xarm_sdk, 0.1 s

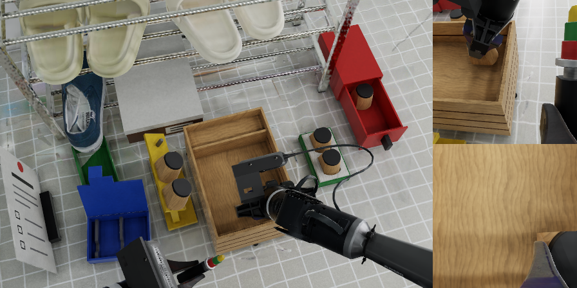R 305 -83 131, 46 1 -89, 4 -100 1, 38. L 173 83 231, 25 -82 -51, -97 -21 -14, 16. Camera 19 79 997, 43 -10 -90, -22 -98 0
right.set_servo_cartesian([304.6, -82.9, 131.4, 179.2, -27.6, 2.7])
right.set_gripper_position(322)
left.set_servo_cartesian([173.2, 83.3, 230.6, -164.3, -57.8, -91.4])
left.set_gripper_position(136)

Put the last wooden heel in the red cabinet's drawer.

right.set_servo_cartesian([302.0, -86.6, 178.5, 181.6, -27.7, 1.1])
right.set_gripper_position(0)
left.set_servo_cartesian([173.4, 83.3, 230.5, -164.4, -57.8, -91.4])
left.set_gripper_position(0)
